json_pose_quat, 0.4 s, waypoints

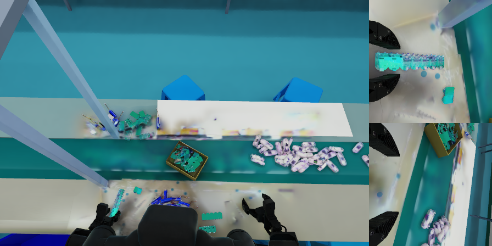R 252 -424 146, 74 19 -65, 25 -97 0, 105. L 168 373 19, 49 -11 -86, -22 -98 0, 52. Camera 58 -38 1457, 44 0 -90, 1 -100 1
{"right": {"position": [0.252, -0.424, 0.146], "rotation": [0.053, -0.900, -0.116, -0.416], "gripper": 0.105}, "left": {"position": [0.168, 0.373, 0.019], "rotation": [0.028, 0.960, -0.105, 0.259], "gripper": 0.052}}

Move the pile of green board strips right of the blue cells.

{"right": {"position": [0.251, -0.424, 0.146], "rotation": [0.052, -0.900, -0.116, -0.416]}, "left": {"position": [0.168, 0.373, 0.017], "rotation": [0.031, 0.959, -0.110, 0.258], "gripper": 0.025}}
